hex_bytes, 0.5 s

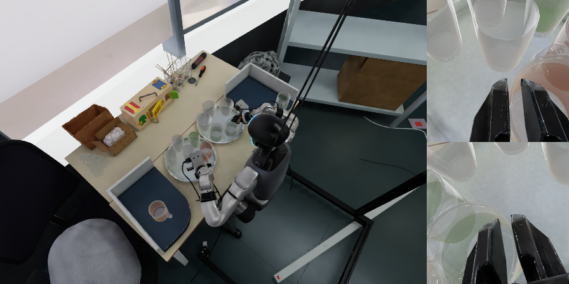R 103 1060 793, -69 65 33, 45 2 89, 9. L -93 1054 536, -35 58 74, 90 -2 44, 10. Camera 1164, 0 85 52, 100 0 0

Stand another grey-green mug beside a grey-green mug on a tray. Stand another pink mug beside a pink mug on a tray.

79D80584F800800800FFF77D7FB854800800800FFF
